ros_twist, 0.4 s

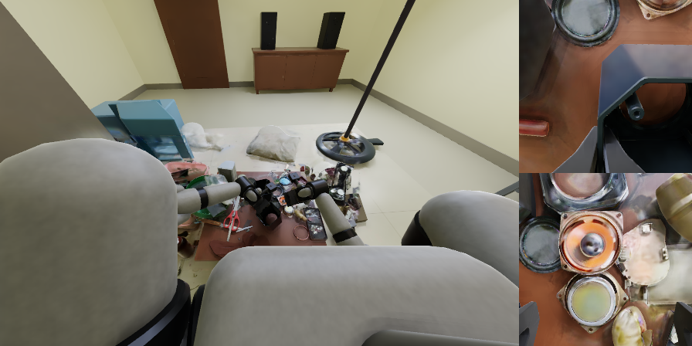R 491 -110 116, 45 13 -88, 30 -96 1, 81. L 454 44 95, 19 -33 -92, -81 -58 4, 3. Base. Camera 65 62 737, 70 0 -72, 0 -100 0

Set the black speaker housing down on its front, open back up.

right_twist: {linear: {x: 0.000, y: 0.000, z: 0.000}, angular: {x: 0.00, y: 0.00, z: 0.00}}
right_gripper: {position: 0.082}
left_twist: {linear: {x: 0.004, y: -0.005, z: -0.002}, angular: {x: -0.01, y: 0.00, z: -0.01}}
left_gripper: {position: 0.000}
cmd_vel: {linear: {x: 0.000, y: 0.000}, angular: {z: 0.000}}
